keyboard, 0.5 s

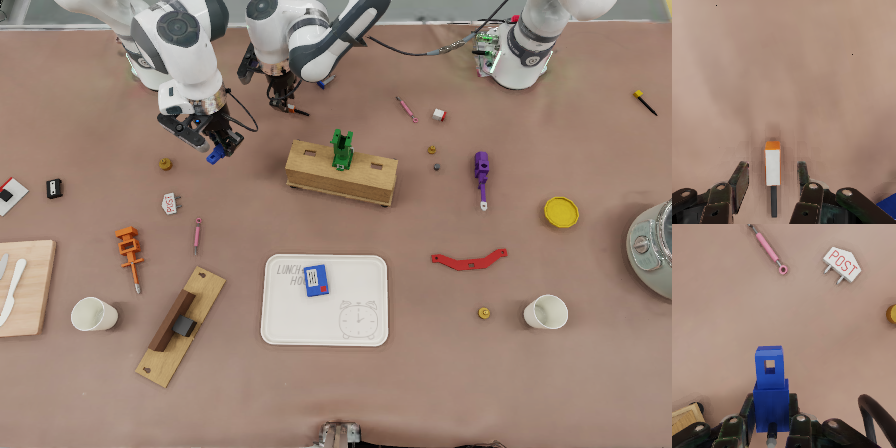R -286 887 509, -4 100 -7, -84 0 55, 26. L -156 1012 724, 2 100 4, 30 -4 95, 40. Camera 1050, -2 94 33, 100 2 0

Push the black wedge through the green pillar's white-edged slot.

R> x26 L> f6
